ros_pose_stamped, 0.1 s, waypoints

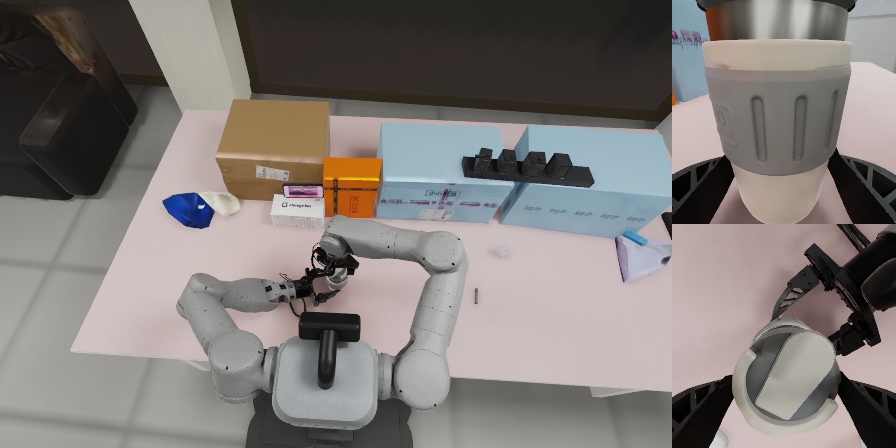R 386 1 151, 1 0 -100, 34 94 0, 77. L 385 5 41, 33 -92 -20, -94 -34 0, 69. Camera -128 -28 1358, 50 3 -87, 6 -100 0
right_pose: {position: {x: 0.3858, y: 0.0011, z: 0.1508}, orientation: {x: 0.172, y: 0.985, z: 0.000, w: 0.004}}
right_gripper: {position: 0.0774}
left_pose: {position: {x: 0.3853, y: 0.0049, z: 0.0409}, orientation: {x: 0.634, y: -0.443, z: 0.518, w: 0.364}}
left_gripper: {position: 0.0694}

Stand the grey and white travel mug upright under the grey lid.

right_pose: {position: {x: 0.3847, y: 0.0004, z: 0.1424}, orientation: {x: 0.168, y: 0.986, z: 0.001, w: 0.001}}
right_gripper: {position: 0.0367}
left_pose: {position: {x: 0.3852, y: 0.0049, z: 0.0411}, orientation: {x: 0.635, y: -0.447, z: 0.513, w: 0.365}}
left_gripper: {position: 0.0285}
